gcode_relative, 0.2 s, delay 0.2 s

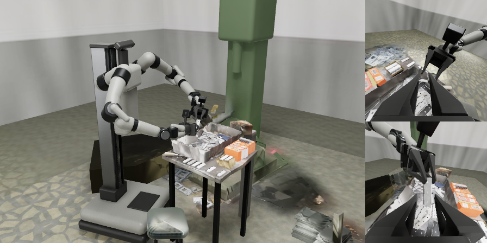R 435 -13 175, 17 97 -14, 98 -16 9, 38. L 444 24 203, 24 -93 -26, -94 -29 19, 22. Camera 985 -1639 832, -34 88 -34, 93 36 0

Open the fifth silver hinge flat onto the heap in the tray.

T1 G91 G1 X-0.2 Y-0.7 Z-0.1 A-0.1 B3.6 C6.4 S18.5
T2 G91 G1 X-1.7 Y-1.3 Z0.4 A0.4 B-3.4 C-6.3 S0.0
